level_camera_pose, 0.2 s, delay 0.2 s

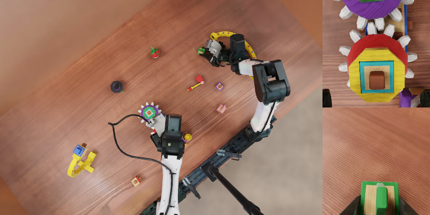R 197 1252 379, -77 55 33, 37 -4 93, 30. L 10 1128 1, -15 97 20, 84 2 54, 67. Camera 1273, 0 100 9, 100 0 0
R549813345423555533537496593030 L503782250485597520584502554067

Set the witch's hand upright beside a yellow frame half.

R548814343419551529534501594000 L503782250485597521584501554066
